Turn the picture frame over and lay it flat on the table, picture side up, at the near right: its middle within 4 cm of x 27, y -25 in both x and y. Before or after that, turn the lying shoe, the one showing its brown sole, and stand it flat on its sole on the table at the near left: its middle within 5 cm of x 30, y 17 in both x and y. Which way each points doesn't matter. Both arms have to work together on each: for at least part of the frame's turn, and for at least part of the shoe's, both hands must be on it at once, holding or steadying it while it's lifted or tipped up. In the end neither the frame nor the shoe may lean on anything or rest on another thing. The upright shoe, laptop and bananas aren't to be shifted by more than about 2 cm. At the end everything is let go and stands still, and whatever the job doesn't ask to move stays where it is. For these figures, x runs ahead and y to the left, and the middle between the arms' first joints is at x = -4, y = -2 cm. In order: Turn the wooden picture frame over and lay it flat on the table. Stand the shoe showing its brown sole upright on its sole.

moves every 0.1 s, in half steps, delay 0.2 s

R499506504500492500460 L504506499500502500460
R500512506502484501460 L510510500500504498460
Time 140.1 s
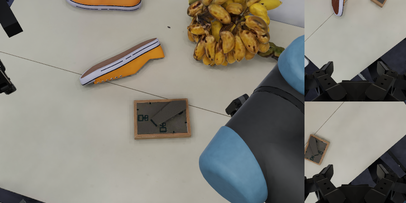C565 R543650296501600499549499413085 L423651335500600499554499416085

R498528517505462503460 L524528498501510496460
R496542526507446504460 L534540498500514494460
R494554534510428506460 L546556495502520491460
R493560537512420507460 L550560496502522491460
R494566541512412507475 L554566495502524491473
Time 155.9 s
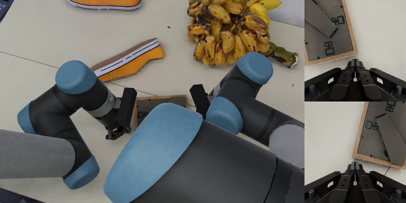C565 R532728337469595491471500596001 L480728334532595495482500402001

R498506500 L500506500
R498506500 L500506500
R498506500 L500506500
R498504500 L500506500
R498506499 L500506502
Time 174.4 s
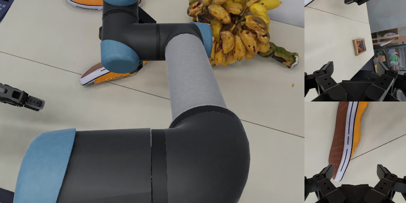C565 R472707381494600503564506423085 L430683333588546488542413473085

R458522529494526493500 L462494505489482499500
R480514511497510497500 L484498502496492499500
R489508505 L492500502
R495506497
R495506497
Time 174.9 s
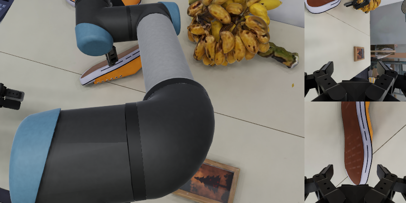C565 R464711388500600500548500412085 L423682334589545497544411484085

R495506497
R495506497
R496504499
hold
hold
hold
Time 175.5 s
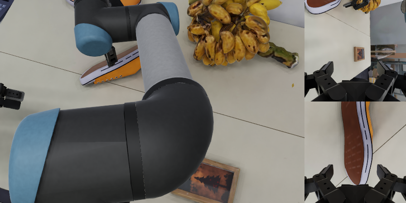C565 R463711387500600500549500413085 L423682334589545497544411484085

hold
R505504495505500503500
R510506491512500507500
R522512482524500513500
R530512480531500517500
R533512477535500518500
R530508480533500518500
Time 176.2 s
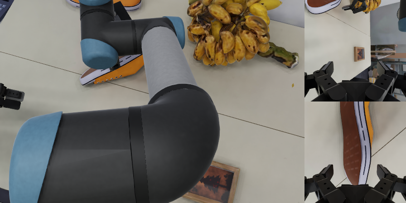C565 R466715384494599512548513413085 L423682334589545497544411484085

R526506481529500517500
R525504483526500514500
R520504491521500511500
R517504494517500508500
R509506502510500506500
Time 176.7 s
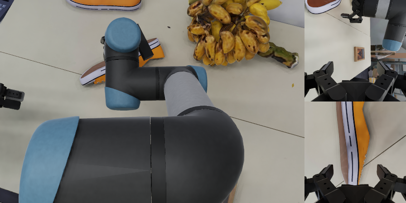C565 R471718380482593533545538419085 L423682334589545497544411484085

R503512503
R500514508
R500514506
R500514508
R498516509
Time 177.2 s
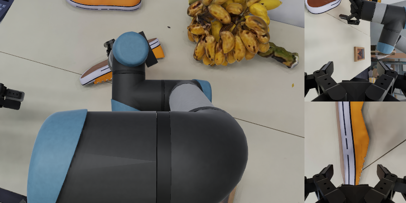C565 R472721381479591537544542421085 L423682334589545497544411484085

R496516509
R496514509
R496514509
R498514509
R496514507
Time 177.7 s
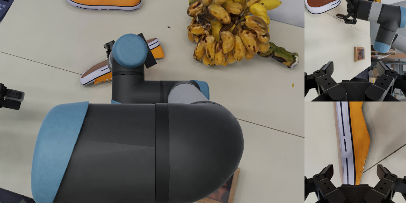C565 R471724382479591537544542421085 L423682334589545497544411484085

R496514509
R496514509
R498514509
R498510507
R498506507
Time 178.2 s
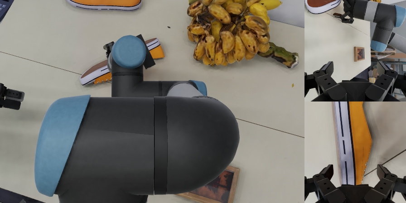C565 R470728383479591537544542421085 L423682334589545497544411484085

R499502504
hold
hold
hold
R502496500500500500460
R501494498500500500460
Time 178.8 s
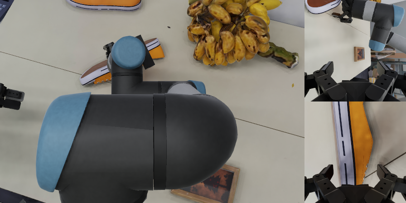C565 R470729384479591537544542421085 L423682334589545497544411484085

R503490497500500500460
R503488497500500500460
R505490495500500500460
R505490495500500500460
R503482495500500500460
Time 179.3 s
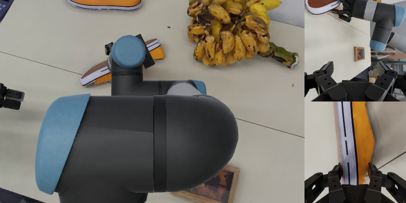C565 R470728384479591537545542421048 L423682334589545497544411484085

R501474498500500500460
R501458498
R501446496500502500490
R496432491496512499490
R491426488490522500490
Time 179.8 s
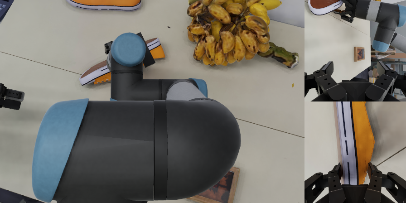C565 R470723383479591536544542421048 L423682334589545497544411484085

R485430481482540501490
R482436476475552500490
R478442470469562500490
R478442470467564500490
R479446472469564501490
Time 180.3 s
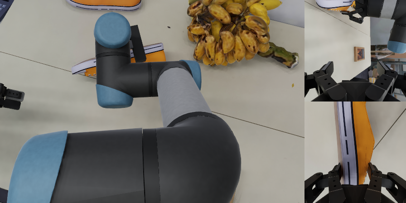C565 R467710378489596525517527405048 L423682334589545497544411484085

R479448472471562501490
R477448473469562501490
R476446471468564502490
R480450468468564506490 L506502500
R482460468470564512490 L510504500
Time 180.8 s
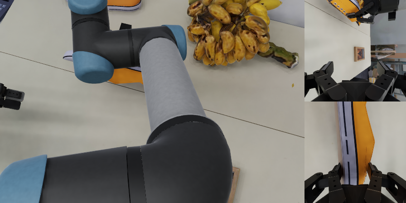C565 R462700371496600502468501405048 L423682334589545497544411484085

R488472468474560521490 L520508499
R494478468480558528490 L524508498
R500484467482558533490 L531510499
R501486465482560535490 L532512498
R502488467480562536490 L534514498
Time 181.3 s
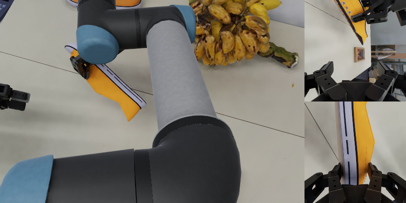C565 R459696363477596487430474433048 L427683334589545497544412484085

R501490465482562535490 L534514498
R502488467483562537490 L534512498
R501488465483562537490 L535512499
R503488470484556533490 L531512499
R502490475486548528490 L527510499
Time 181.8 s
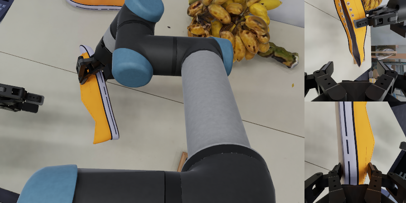C565 R459695355445583492420444477048 L434686334589545497544412484085

R502490483490534519490 L518508498
R503492487493524514490 L514504499
R503492495498510507490 L508502498
R503494497 L504500499
R502492501
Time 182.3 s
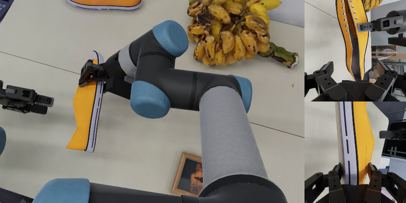C565 R459694351432573502427432503047 L438688334589545497544411484085

R502494501
R502492501
R502494501
R500496500
hold
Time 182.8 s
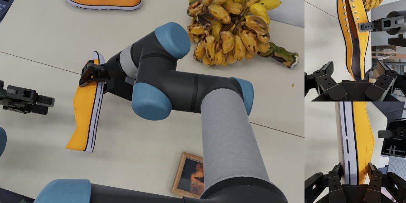C565 R459694351432573502427432502047 L438688333589545497544411484085

hold
L510504500
L520508499
L541520498
L555528498
L567538498
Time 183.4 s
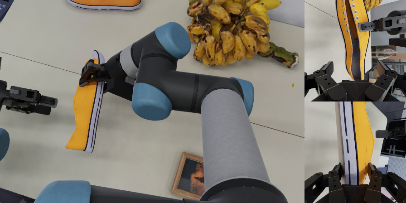C565 R459694351432573502427432502047 L441689333589545497544411484085

L571538497
L567536496
L561534495
L539524499498500500460
L525516500498500500460
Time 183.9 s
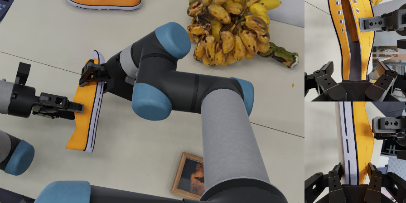C565 R459694351432573502427432502047 L456697333590545497544411484085

L509506502498500500460
L504504501500500500460
L500502502500500500460
L502500501500500500460
L500500502500500500460
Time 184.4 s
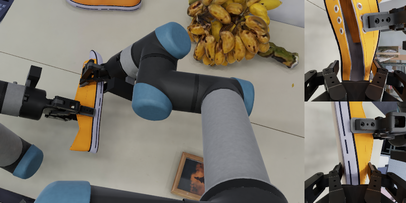C565 R459694351432573502427432502046 L459698333589545497544411485063

L500500500
L500500500
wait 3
R497502497499500504490 L498502499501502504490
R495502495500500506490 L495504497500502508490
R485506491500500516490 L486508493500500516490
R481510488500500525490 L479510489502498524490
R475514484500500533490 L472514486501500531490
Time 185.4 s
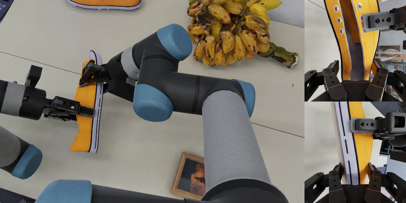C565 R458694350429571503429429502046 L458699332587548496547413484063

R475514484500500533490 L469514485502500532490
R473516482501500535490 L467514485501500535490
R470518481499500537490 L467514484503500536490
R472518480499500537490 L467514484503500536490
R472518480499500535490 L467514484503500536490
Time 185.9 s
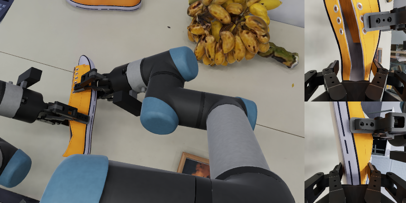C565 R453696347413550503450413500045 L452702328572569497568428484063

R480514484498500532540 L474510488501500531490
R484512487499500527540 L480508493501500527490
R500508492497500521540 L489504497501500520490
R511506495498500517530 L494502500502500518490
R536502497500500515518 L496500499501500514490
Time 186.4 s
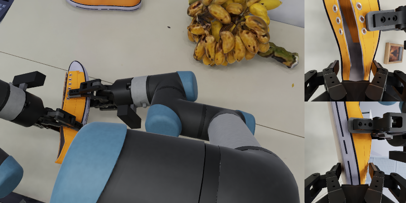C565 R449698344404528503472404500067 L446704326554584498583446483062

R555498497500500516506 L496498501501500514490
R578490497500500510500 L491506498501500520490
R586482497 L489514497503500528490
R581470496500500484500 L481534490503500538490
R572460498499500471500 L479544489502500543490
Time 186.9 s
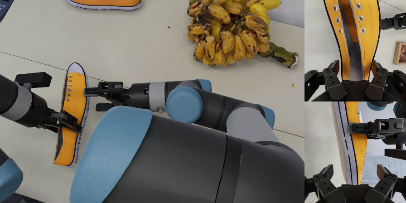C565 R461696343402519503481402501085 L444706325540591498590460483062

R560452499498500459500 L474558488502500549490
R555450498497500455500 L472564488502500551490
R545456499498500459500 L475566490503500545490
R537464499499502465500 L479564491501500537490
R523478502501500479500 L488554495500500523490
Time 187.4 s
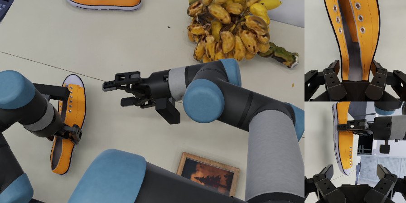C565 R475686342411546503454411502085 L439719322504600500598496482061

R515486500501500487500 L493548496499500513490
R506496500 L498534499
R502500500 L498528499
L498516500
L498512500
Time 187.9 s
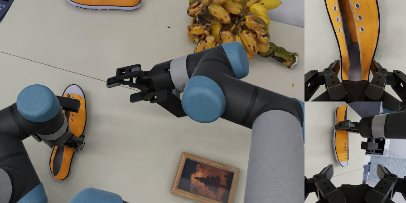C565 R478683342416555503445416502085 L437729321494600500598506482061

L498506500
L498504500
hold
hold
hold
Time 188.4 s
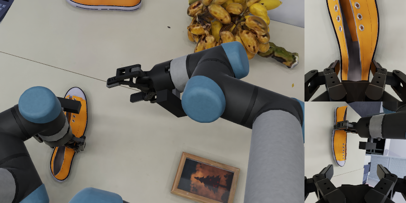C565 R478683342416555503445416502085 L437730321494600500598506482060

L498502499
L498504499
L498506499
L500500500
L500500500
L500498500
hold
L500498500500500500525
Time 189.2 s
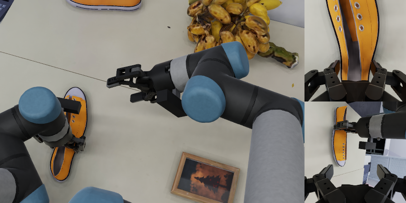C565 R478683342416555503445416502085 L437730321494600500598506482060

L500498500500500500525
L500498500500500500525
L500500500500500500518
L502500500500500500506
hold
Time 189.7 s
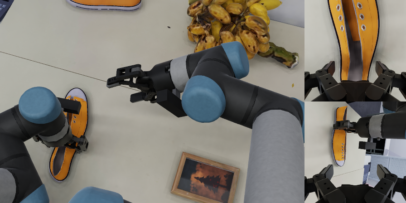C565 R478683342416555503445416502085 L437730321494600500598506482085

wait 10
L500488500
L500476500
L500446500
L500426500
L500414500
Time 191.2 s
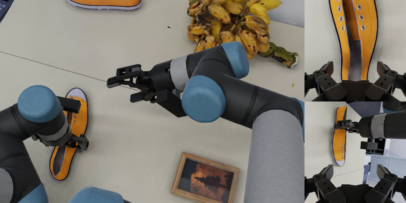C565 R478683342416555503445416502085 L437726321494600499598506482085

L500418500
L500438500
L500454500
L500480500
L500490500
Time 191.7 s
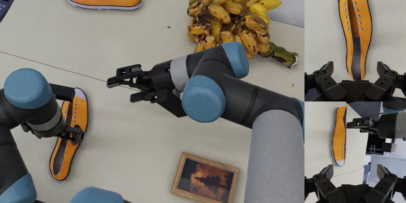C565 R478683342416555503445416502085 L437710321494600500598506482085

hold
hold
hold
hold
hold
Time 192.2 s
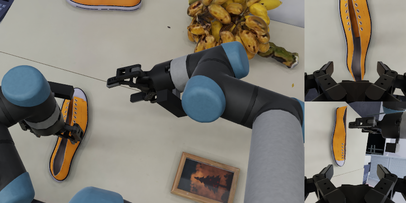C565 R478683342416555503445416502085 L437709321494600500598506482085

hold
hold
hold
hold
hold
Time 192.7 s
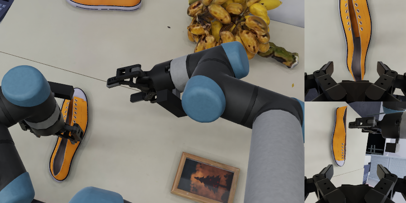C565 R478683342416555503445416502085 L437709321494600500598506482085

hold
hold
hold
hold
hold
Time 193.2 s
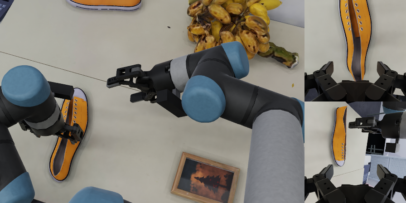C565 R478683342416555503445416502085 L437709321494600500598506482085

done
